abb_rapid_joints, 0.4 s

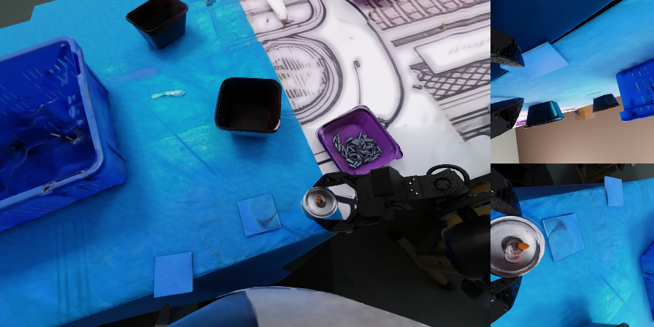R joints 20 -37 11 -126 14 19 69, 240 -96 83, 0 71 -71, 100 0 0, 76. L joints 72 12 -15 -90 96 -29 -64, -16 251 55, 97 0 -24, 23 -29 93, 42. Camera 145 40 649, 32 7 -94, 5 -100 -6
T_ROB_R: MoveAbsJ [20.3,-36.7,11.4,-126.0,14.1,19.1,69.5], vmax, fine, tool0;
T_ROB_R: g_MoveTo 75.7;
T_ROB_L: MoveAbsJ [72.1,12.4,-14.9,-89.5,95.9,-29.4,-64.1], vmax, fine, tool0;
T_ROB_L: g_MoveTo 42.3;

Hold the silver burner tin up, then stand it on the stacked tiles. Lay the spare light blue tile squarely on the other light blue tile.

T_ROB_R: g_MoveTo 34.7;
T_ROB_L: MoveAbsJ [63.5,11.1,-18.9,-76.8,107.9,-24.7,-78.3], vmax, fine, tool0;
T_ROB_L: g_MoveTo 41.7;
